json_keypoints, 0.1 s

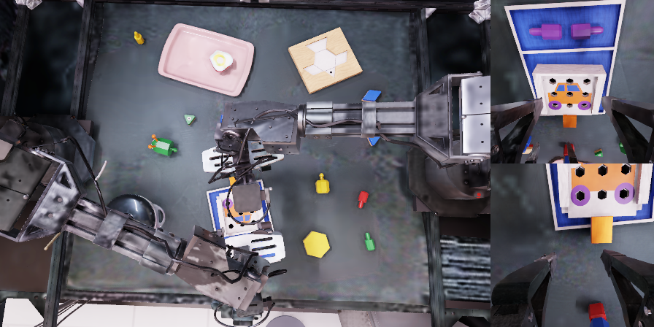R -18 4 66, -24 -10 -96, -19 98 -5, 47. L -144 13 73, 26 6 -96, -21 98 0, 69. Camera -104 4 708, 15 1 -99, 4 -100 0
{"right": {"points": [11.2, 16.2, 182.3, -11.7, -28.6, 68.3, -24.2, 37.1, 64.7]}, "left": {"points": [-175.3, 5.9, 188.7, -153.6, 56.1, 73.0, -135.1, -30.8, 72.9]}}

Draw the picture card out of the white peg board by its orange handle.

{"right": {"points": [7.1, 28.7, 187.1, -15.8, -13.2, 71.8, -29.6, 53.3, 70.4]}, "left": {"points": [-174.1, 5.7, 190.9, -152.9, 55.1, 74.8, -134.0, -31.7, 75.3]}}
